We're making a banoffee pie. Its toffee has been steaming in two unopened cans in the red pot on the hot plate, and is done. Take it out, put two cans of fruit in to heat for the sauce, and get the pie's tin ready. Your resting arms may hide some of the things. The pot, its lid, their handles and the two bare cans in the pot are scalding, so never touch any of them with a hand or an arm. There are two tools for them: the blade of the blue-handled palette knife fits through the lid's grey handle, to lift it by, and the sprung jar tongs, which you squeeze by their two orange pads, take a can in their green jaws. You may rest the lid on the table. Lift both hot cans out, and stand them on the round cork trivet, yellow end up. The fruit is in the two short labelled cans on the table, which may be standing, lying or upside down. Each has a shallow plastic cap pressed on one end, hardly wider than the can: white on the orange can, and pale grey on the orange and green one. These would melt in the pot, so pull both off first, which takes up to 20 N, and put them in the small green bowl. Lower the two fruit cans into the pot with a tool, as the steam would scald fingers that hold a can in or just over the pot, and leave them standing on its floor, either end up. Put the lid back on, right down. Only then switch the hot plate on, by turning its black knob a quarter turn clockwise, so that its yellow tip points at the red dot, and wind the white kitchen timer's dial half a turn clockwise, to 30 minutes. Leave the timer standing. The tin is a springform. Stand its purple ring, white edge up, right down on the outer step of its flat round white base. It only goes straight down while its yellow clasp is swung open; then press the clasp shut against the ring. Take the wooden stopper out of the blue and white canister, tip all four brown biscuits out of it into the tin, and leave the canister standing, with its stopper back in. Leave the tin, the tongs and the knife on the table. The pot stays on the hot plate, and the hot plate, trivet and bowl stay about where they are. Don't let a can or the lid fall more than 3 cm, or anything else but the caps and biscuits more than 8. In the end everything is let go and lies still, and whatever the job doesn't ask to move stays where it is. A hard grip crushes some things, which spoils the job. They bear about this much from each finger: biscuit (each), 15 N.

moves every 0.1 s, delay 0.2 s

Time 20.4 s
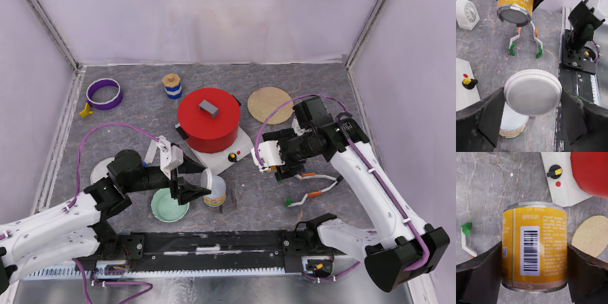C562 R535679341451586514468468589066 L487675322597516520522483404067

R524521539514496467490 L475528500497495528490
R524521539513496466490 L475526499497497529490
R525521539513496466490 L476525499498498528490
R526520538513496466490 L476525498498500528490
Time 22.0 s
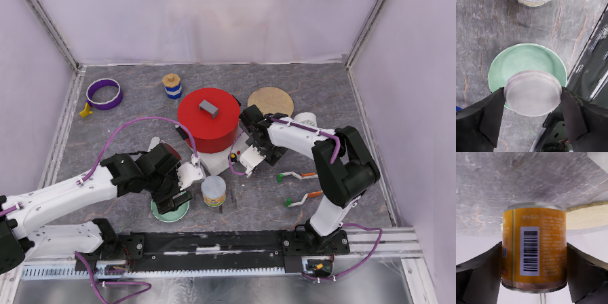C562 R545710375528589535429495570066 L462704319537592512536498407067

R516506499506501486490 L501531504502505505490
R517507498505501486490 L501532502502505502490
R517507496504501486490 L502525501502504501490
R518506496504501486490 L504518502502504500490
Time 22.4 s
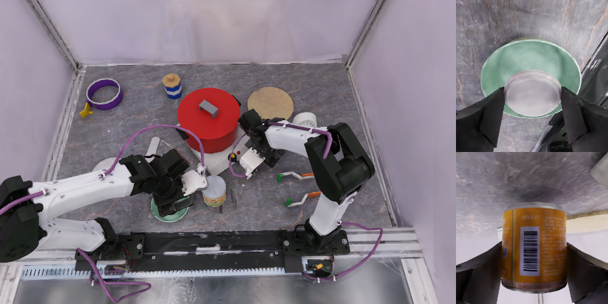C562 R545715376529588538428494569066 L459713318525596508533499405067

R518505495504501486490 L505511503502504500490
R518505494503501486490 L504507502501504500490
R518505492502501487490 L502505501501504501490
R518505491500501487490 L502504500501504501490
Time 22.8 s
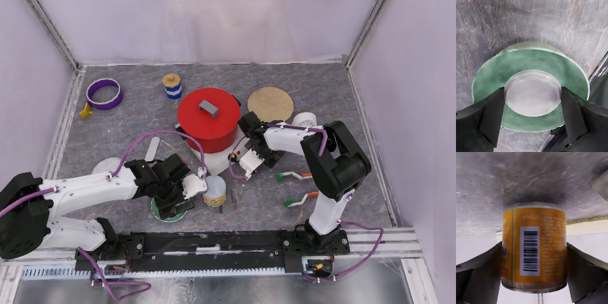C562 R545717377530587539428493569066 L459718318525596508532500405067

R517505490500501488490 L501504500500504502490
R517505489499501488490 L501504500500504502490
R517505489499501488490 L500504499500503501490
R517505489499501488490 L501501500
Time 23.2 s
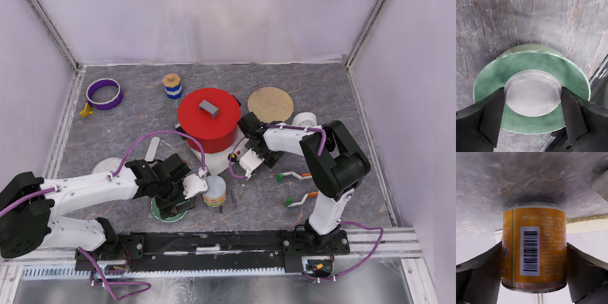C562 R545717377531586541428493569066 L459719319525596508531500405067

R517505490499501489490
R516504490498502490490
R514504491497502492490
R513504491497502494490
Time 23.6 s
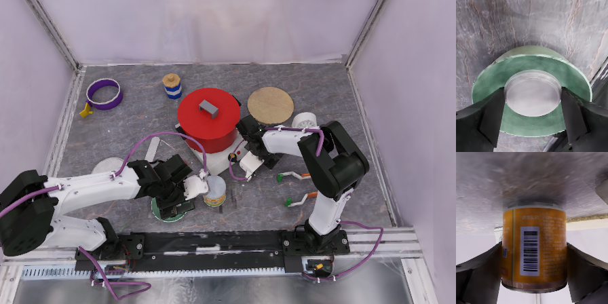C562 R545717377534584543427494568066 L459719319524597508529500404067

R511504492497502495490
R509503492497501497490
R507503493497501498490
R506503493497501498490
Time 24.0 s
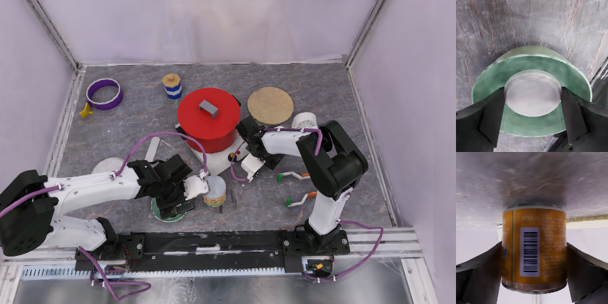C562 R547717377537582544427497568066 L459719319524597508529500404067

R506503493497501498490
R505503494497501499490
R504503494497501499490
R504503494497501500490
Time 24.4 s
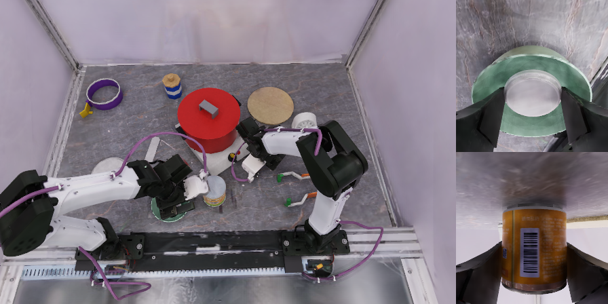C562 R547717377538581544427497568066 L459719319525597508529500404067

R503503494497501500490
R503503495497501500490
R502503496
R501503496
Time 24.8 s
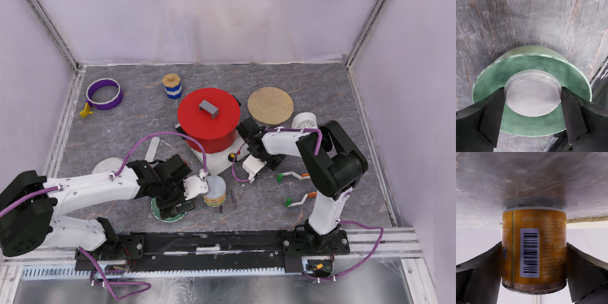C562 R548717376539581543427498569066 L459719319525597508529501404067

R501502497
R500501499
R500501498
hold
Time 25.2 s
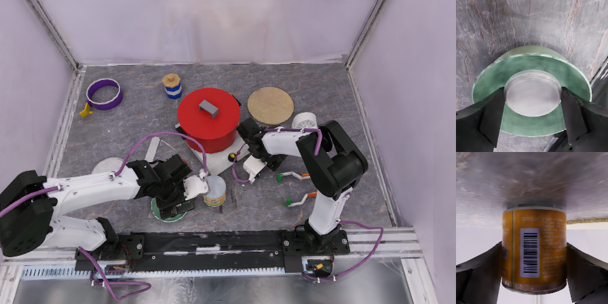C562 R548717376540581542428500569066 L459719319525597508529501404067

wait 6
R500501499
R500501499499500501522 L500500500500500500514
R500501499499500501522 L500500500500500500509
R500501499499500501521 L500500500500500500508
R495495507503499501500
R492492511506499501500
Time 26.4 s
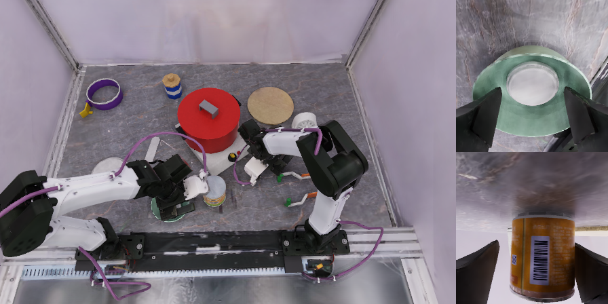C562 R550720372541584536429504570087 L459719319525597508529501404075

R492492512506499501500
R492492511506499501500
R493492511506499501500
R495492510505499501500
R496492510505500500500
R496493508504500500500
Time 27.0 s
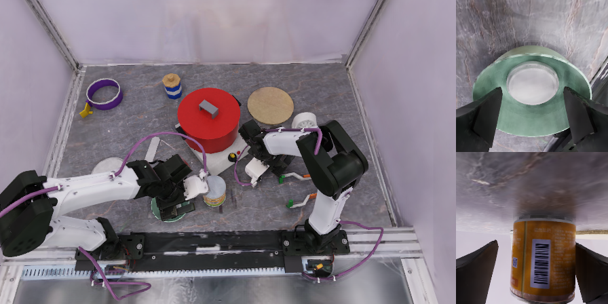C562 R550720373540584537429504570087 L459719319525597508529501404075

R498495505
R499498501
hold
R501501498
